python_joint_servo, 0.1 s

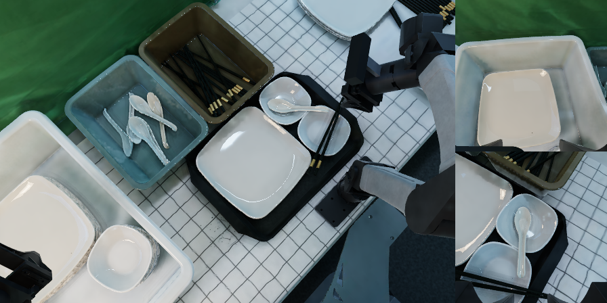R joints -52 68 54 -68 -35 -83, 169 -419 123, 52 25 -82, 52 -85 7, 42. L joints -1 75 79 -47 0 0, 341 290 253, 74 -2 -67, -3 -100 0, 73. Camera 149 3 778, 18 -19 -97, -70 -71 1
right.servo_j([-0.914, 1.184, 0.944, -1.192, -0.603, -1.449])
right.gripper.move(0.042)
left.servo_j([-0.020, 1.305, 1.382, -0.813, 0.007, 0.007])
left.gripper.move(0.073)

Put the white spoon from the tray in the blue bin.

right.servo_j([-0.917, 1.199, 0.908, -1.202, -0.605, -1.462])
